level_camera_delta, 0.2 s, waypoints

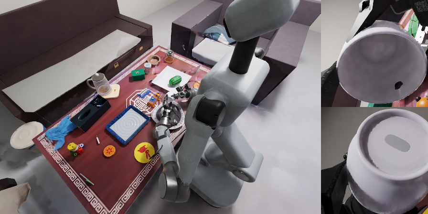R 66 833 650, -83 -31 -47, -48 83 29, 68. L 64 836 648, 15 2 99, 44 89 -9, 71. Camera 1035, 0 83 56, 100 0 0

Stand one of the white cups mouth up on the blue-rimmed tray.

R500502499500500499489 L500498501500500500487
